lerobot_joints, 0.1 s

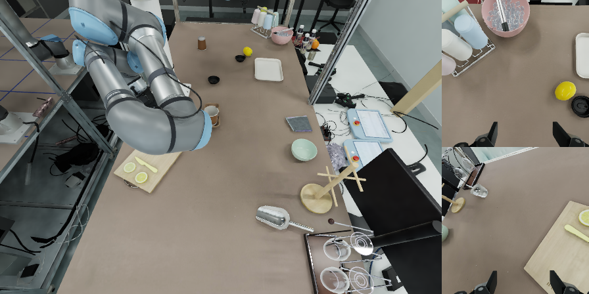R joints -47 -130 164 -131 54 228, 107 -463 227, 47 -29 -83, -88 -27 -40, 84. L joints -89 -87 -102 -96 -134 -13, 506 774 270, 15 2 -99, 3 -100 -1, 87. Camera 413 -1070 914, -3 57 -82, 100 6 1
{"right_j1.pos": -46.7, "right_j2.pos": -129.5, "right_j3.pos": 163.7, "right_j4.pos": -131.3, "right_j5.pos": 53.6, "right_j6.pos": 228.4, "right_grip.pos": 96, "left_j1.pos": -89.4, "left_j2.pos": -86.9, "left_j3.pos": -101.9, "left_j4.pos": -95.8, "left_j5.pos": -134.0, "left_j6.pos": -12.9, "left_grip.pos": 100}

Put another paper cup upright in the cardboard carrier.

{"right_j1.pos": -46.0, "right_j2.pos": -129.4, "right_j3.pos": 162.0, "right_j4.pos": -128.4, "right_j5.pos": 54.9, "right_j6.pos": 228.6, "right_grip.pos": 96, "left_j1.pos": -89.4, "left_j2.pos": -86.9, "left_j3.pos": -101.9, "left_j4.pos": -95.8, "left_j5.pos": -134.0, "left_j6.pos": -12.9, "left_grip.pos": 100}
